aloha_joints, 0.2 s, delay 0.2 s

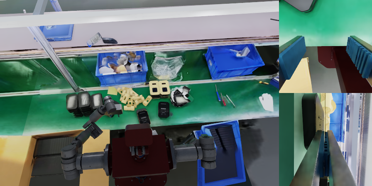R joints 116 -79 -38 72 -66 -91 -139, 296 -89 32, 93 36 -6, 5 3 100, 1. L joints -127 -98 141 -103 -33 129 -69, 357 173 152, -1 -1 -100, 0 -100 1, 56. Camera -112 2 1376, 47 -3 -88, -8 -100 -1
[-2.223, -1.711, 2.464, -1.802, -0.568, 2.247, -1.204, 0.76, 2.032, -1.373, -0.655, 1.259, -1.145, -1.580, -2.423, 0.01]

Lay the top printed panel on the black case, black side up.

[-2.223, -1.711, 2.464, -1.802, -0.568, 2.247, -1.204, 0.76, 2.028, -1.379, -0.658, 1.249, -1.145, -1.580, -2.419, 0.22]
